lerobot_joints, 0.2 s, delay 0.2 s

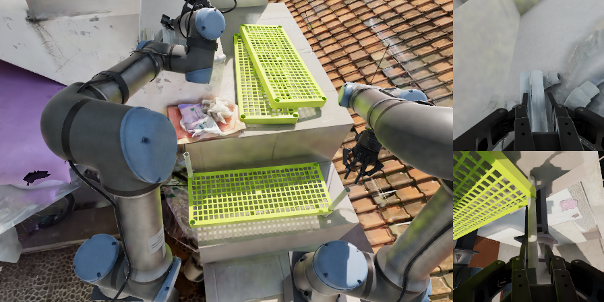R joints -102 -107 -106 -107 104 9, 298 -444 218, -68 39 -62, -49 -87 -2, 29. L joints -103 -110 -88 -21 131 12, 726 186 500, 72 51 -47, 20 -80 -57, 28. Camera -153 -29 1019, 57 2 -82, 3 -100 0
{"right_j1.pos": -102.2, "right_j2.pos": -107.0, "right_j3.pos": -105.7, "right_j4.pos": -107.3, "right_j5.pos": 104.3, "right_j6.pos": 8.8, "right_grip.pos": 33, "left_j1.pos": -102.7, "left_j2.pos": -109.8, "left_j3.pos": -87.7, "left_j4.pos": -21.1, "left_j5.pos": 131.2, "left_j6.pos": 11.5, "left_grip.pos": 32}

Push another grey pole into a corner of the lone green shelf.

{"right_j1.pos": -102.2, "right_j2.pos": -107.0, "right_j3.pos": -105.7, "right_j4.pos": -107.3, "right_j5.pos": 104.3, "right_j6.pos": 8.8, "right_grip.pos": 33, "left_j1.pos": -102.6, "left_j2.pos": -109.9, "left_j3.pos": -88.1, "left_j4.pos": -20.2, "left_j5.pos": 131.1, "left_j6.pos": 11.7, "left_grip.pos": 0}
